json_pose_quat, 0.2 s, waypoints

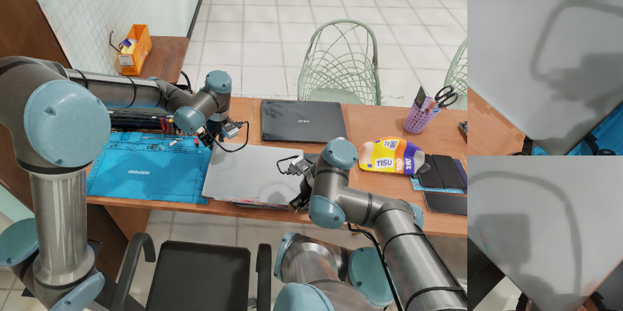R 250 -283 63, 11 11 -99, 69 -73 0, 53. L 473 17 66, 10 10 -99, -69 73 0, 45. Camera -219 -116 887, 61 6 -79, 9 -100 0
{"right": {"position": [0.250, -0.283, 0.063], "rotation": [0.030, -0.927, -0.367, -0.071], "gripper": 0.053}, "left": {"position": [0.473, 0.017, 0.066], "rotation": [0.065, -0.369, 0.927, 0.027], "gripper": 0.045}}

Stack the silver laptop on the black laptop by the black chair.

{"right": {"position": [0.261, -0.316, 0.063], "rotation": [0.032, -0.925, -0.371, -0.076], "gripper": 0.036}, "left": {"position": [0.476, -0.014, 0.066], "rotation": [0.063, -0.366, 0.928, 0.023], "gripper": 0.034}}
